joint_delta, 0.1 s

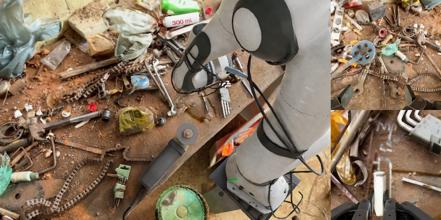R joints -15 15 -1 -155 5 170 84, 377 -433 20, 0 1 -100, -97 25 0, 20. L joints 9 -63 5 -164 -2 127 10, 345 384 396, 46 0 -89, 4 -100 2, 89. Camera 69 9 970, 30 -28 -91, -68 -73 0

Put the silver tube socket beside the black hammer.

R504414478488475429507480
